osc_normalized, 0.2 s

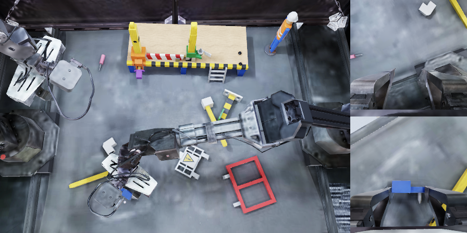R -149 158 22, -43 27 -86, 56 83 -3, 49. L 88 302 215, -5 -5 -100, -93 38 2, 41. Camera -177 20 787, 31 -1 -95, -3 -100 0

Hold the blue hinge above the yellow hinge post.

[-0.004, 0.010, 0.077, 0.022, 0.018, -0.018, 0.82, 0.005, -0.118, 0.015, -0.065, 0.053, 0.121, -0.36]
